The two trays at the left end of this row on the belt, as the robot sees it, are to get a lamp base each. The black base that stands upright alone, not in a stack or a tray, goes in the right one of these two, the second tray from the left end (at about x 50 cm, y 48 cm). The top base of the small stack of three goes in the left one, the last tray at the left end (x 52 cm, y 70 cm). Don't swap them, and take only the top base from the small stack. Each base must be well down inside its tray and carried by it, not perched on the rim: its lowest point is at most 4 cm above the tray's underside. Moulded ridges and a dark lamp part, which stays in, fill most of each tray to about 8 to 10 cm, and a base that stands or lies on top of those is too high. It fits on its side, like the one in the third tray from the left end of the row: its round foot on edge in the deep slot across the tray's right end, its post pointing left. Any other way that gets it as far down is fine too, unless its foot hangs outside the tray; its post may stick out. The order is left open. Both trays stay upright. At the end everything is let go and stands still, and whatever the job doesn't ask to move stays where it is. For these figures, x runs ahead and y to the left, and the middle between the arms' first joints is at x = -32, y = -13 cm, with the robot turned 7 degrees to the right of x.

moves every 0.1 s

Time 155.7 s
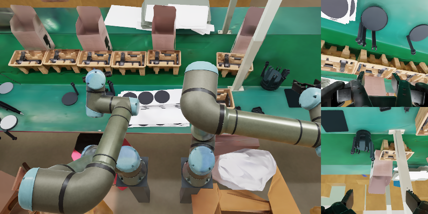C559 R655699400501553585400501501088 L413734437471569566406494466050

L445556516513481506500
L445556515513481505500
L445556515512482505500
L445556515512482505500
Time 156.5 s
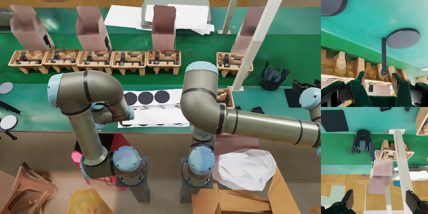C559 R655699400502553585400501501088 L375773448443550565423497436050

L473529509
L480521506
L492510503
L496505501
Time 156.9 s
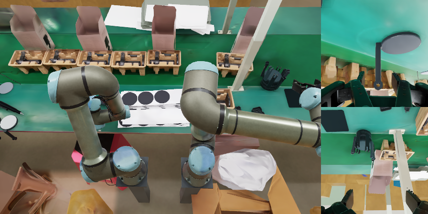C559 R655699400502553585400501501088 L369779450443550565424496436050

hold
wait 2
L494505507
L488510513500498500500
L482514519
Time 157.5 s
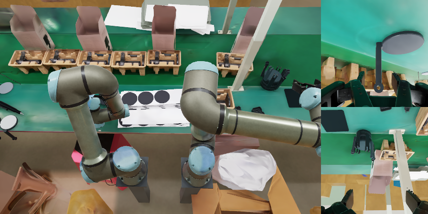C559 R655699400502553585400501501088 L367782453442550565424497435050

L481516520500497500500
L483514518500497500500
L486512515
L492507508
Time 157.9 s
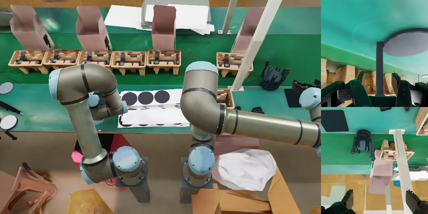C559 R655699400502553585400501501088 L361786459440550563426497433050

L495504504
L499502501500500500481
L499501501500500500481
L499500501500500500460
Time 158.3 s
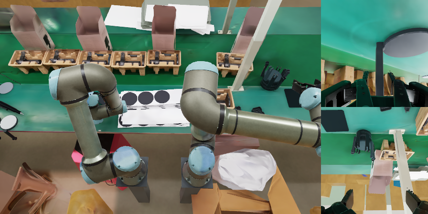C559 R655699400502553585400501501088 L360787460440550563426497433033

L499500501500500500465
L499500500500500500470
L500499500500500500483
L500499500500500500483
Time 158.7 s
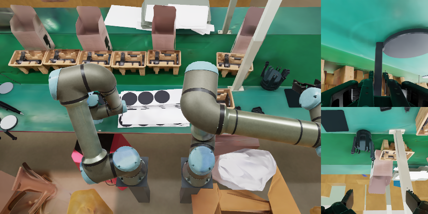C559 R655699400502553585400501501088 L360787460440550563426497433018

L500500500500500500483
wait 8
L498492508
L496484515
L493467529500500494490
L491458536501500488490
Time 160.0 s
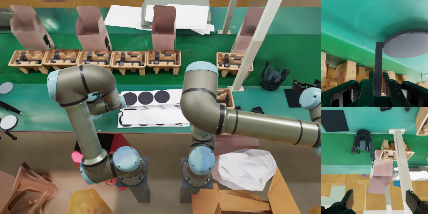C559 R655699400502553585400501501088 L359781466442553562426499433018

L490449543501500474490
L491451542500500465490
L491450542500500458490
L491452542500500459490
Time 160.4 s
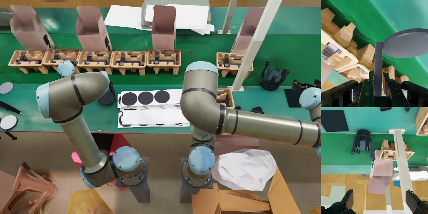C559 R655699400502553585400501501088 L355764482470572562432530433018

L490454545500500458490
L490455546500500458490
L490463550499500458490
L489466552499500459490
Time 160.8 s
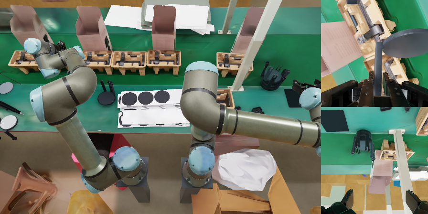C559 R655699400502553585400501501088 L352748499510578562456559433018

L488478554499500460490
L487487554500500461490
L489503548500500469490
L490511542500500477490
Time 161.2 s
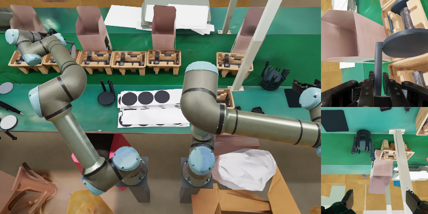C559 R655699400502553585400501501088 L348744518543566562486572433018

L493516528499500488490
L495514520499500494490
L498509509
L500504504
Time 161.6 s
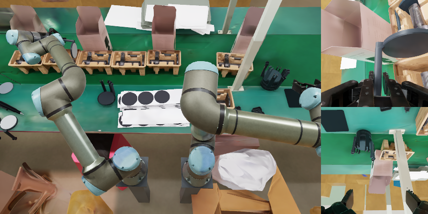C559 R655699400502553585400501501088 L346749524548563561491573432018

hold
hold
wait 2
L495502506499499498490
L489506513498499497490
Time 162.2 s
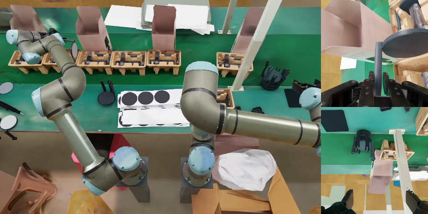C559 R655699400502553585400501501088 L345749526548563561492572431018

L486509515498499497490
L487510512498500498490
L492513506
L495518504
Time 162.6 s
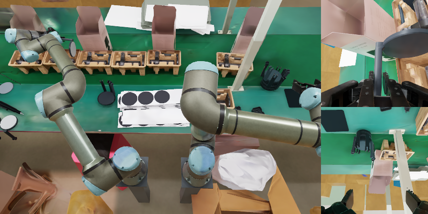C559 R655699400502553585400501501088 L341752530550563560494571430018

L499527500
L499531500
L498537499
L498540500
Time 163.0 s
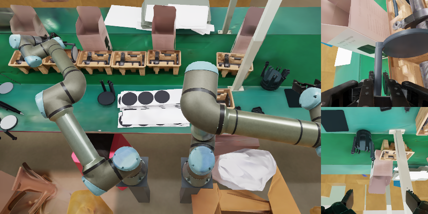C559 R655699400502553585400501501088 L341763530550563560494571430018

L498538500
L498533500
L498526500
L498522499
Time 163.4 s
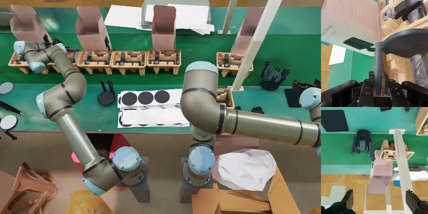C559 R655699400502553585400501501088 L341774530550563560494571430018

L499513499
L500506499
L500502500
hold
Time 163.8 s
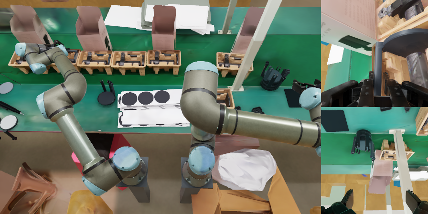C559 R655699400502553585400501501088 L341776530550563560494571430018

hold
hold
L499501500499500500514
L499500500499500500509
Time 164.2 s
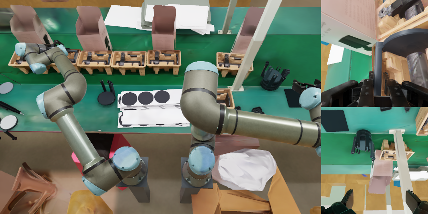C559 R655699400502553585400501501088 L340776530550563560494571430021

L499500500500500500509
hold
L500500499
hold
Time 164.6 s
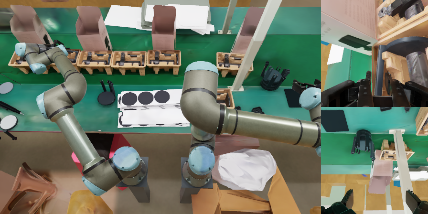C559 R655699400502553585400501501088 L340777530550563560494571430026

L495492492499498500500
L489483486500496500500
L489471476500493500500
L493464471501492500500
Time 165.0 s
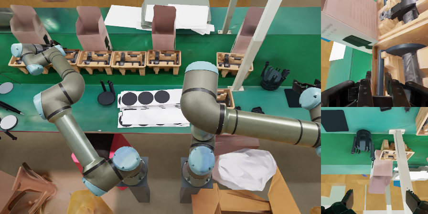C559 R655699400502553585400501501088 L338771524547563562498571429026

L498467474500494500500
L499475481500496500500
L500489491
L500495496
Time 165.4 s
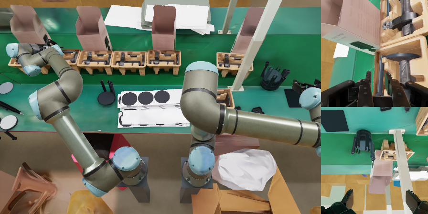C559 R655699400502553585400501501088 L337763518544563564502570429026

L499498500
hold
hold
hold
L509499494500499501505
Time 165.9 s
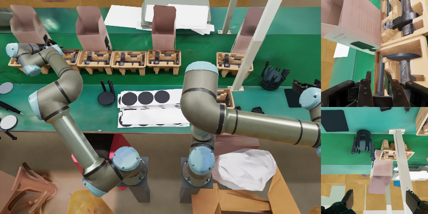C559 R655699400502553585400501501088 L337763517543563564502571429026

L519499489499498501500
L537498478494494504500
L547497473489490507500
L558497465482484513500
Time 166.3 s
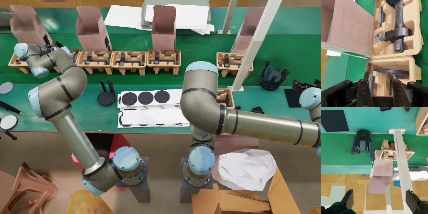C559 R655699400502553585400501501088 L350763509534572561504564423031

L561497463479480516500
L564497461476477518500
L564497460476477518500
L564497460475477517500
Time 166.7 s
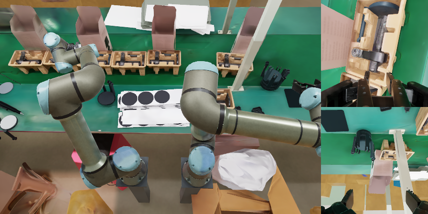C559 R655699400502553585400501501088 L373762495501591542516541410031

L565497459475477517500
L564497460476477517500
L565497459476477518500
L564497459476477518500
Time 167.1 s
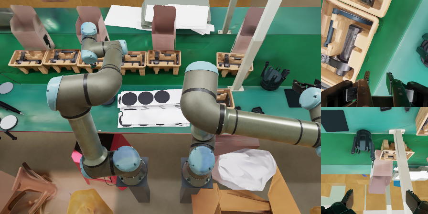C559 R655699400502553585400501501088 L396762481473596508537518409031

L565496459475477518500
L562495462477479516500
L559496464479480515500
L551499469485486511500
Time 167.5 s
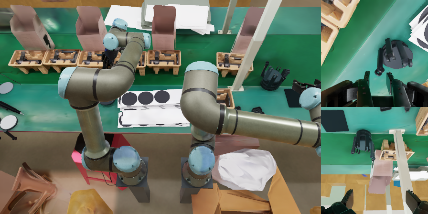C559 R655699400502553585400501501088 L417760467457586473558503418031

L545499474490490508500
L532500481495496503500
L523500486497498502500
L511500493
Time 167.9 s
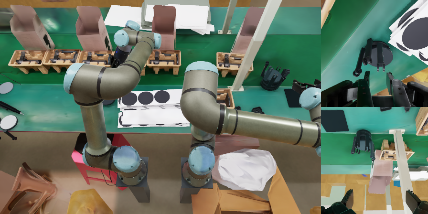C559 R655699400502553585400501501088 L428760460454581464562500422031

L505500497
L501500499
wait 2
L496508495500499499500
L492516491
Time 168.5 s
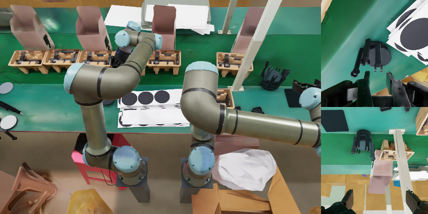C559 R655699400502553585400501501088 L428762459455581464563500422031

L486524486500498499500
L485526486500498499500
L486523487
L489519490500498499500
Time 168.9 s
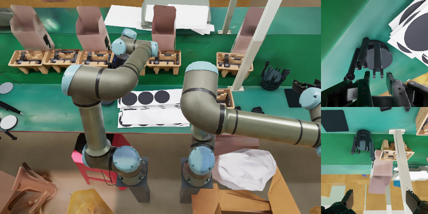C559 R655699400502553585400501501088 L423770455457582463565499424031

L494511494
L496506497
L499503499
L499502499
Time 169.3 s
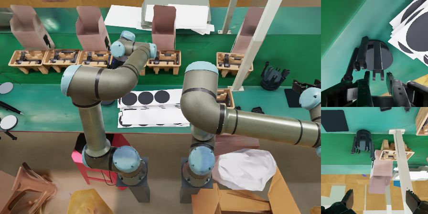C559 R655699400502553585400501501088 L422772453457582462565499424031

L500502499500500500469
L500502499500500500469
L500501500500500500470
L500500500500500500483
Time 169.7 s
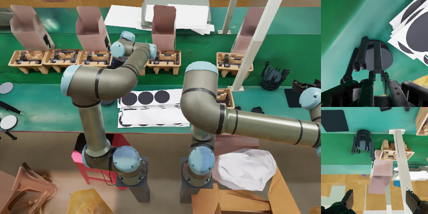C559 R655699400502553585400501501088 L422772453457582462565499424018

L500500500500500500483
L500500500500500500483
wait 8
L500490495
L499479490
L497458482501499501490
L495445478
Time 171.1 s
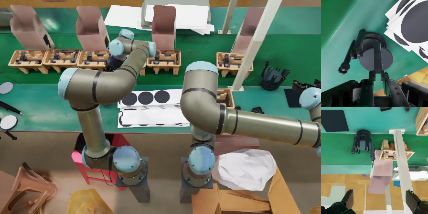C559 R655699400502553585400501501088 L421764449457582462566500425018

L484434485509492503490
L474434493516485505490
L460445510524476509490
L454456520527473510490
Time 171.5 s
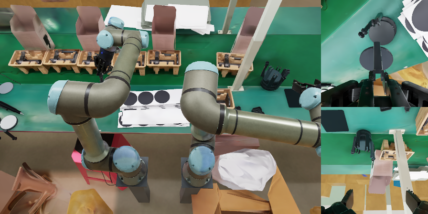C559 R655699400502553585400501501088 L412742448458586471579519441018

L448471533529471511490
L447477536530471511490
L446485540529471511490
L446488541529471511490
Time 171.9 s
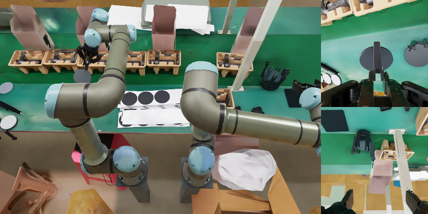C559 R655699400502553585400501501088 L393735461454588487588544484018

L446492542529470511490
L447494542529470511490
L446498543529470511490
L447499543529471511490
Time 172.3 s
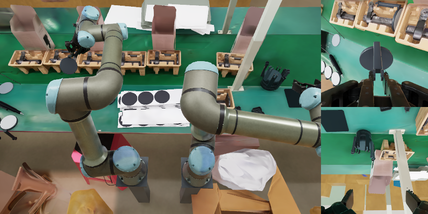C559 R655699400502553585400501501088 L373733476444583499578553534018

L447501543529471511490
L447502543529471511490
L447505543529471511490
L447506543529471511490
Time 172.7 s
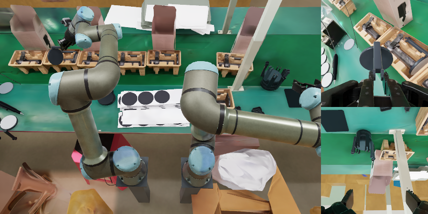C559 R655699400502553585400501501088 L355734492433574505551541575018

L448508542529470511490
L448510542529470511490
L449514540527472511490
L450516539525475510490
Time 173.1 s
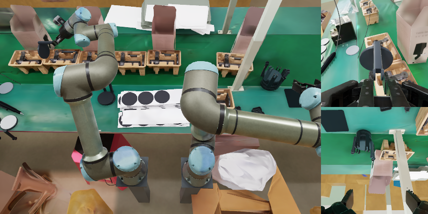C559 R655699400502553585400501501088 L336738507422562503515515598018

L456519534518482507490
L461520529513488505490
L473518519505495502490
L481514513503497501490
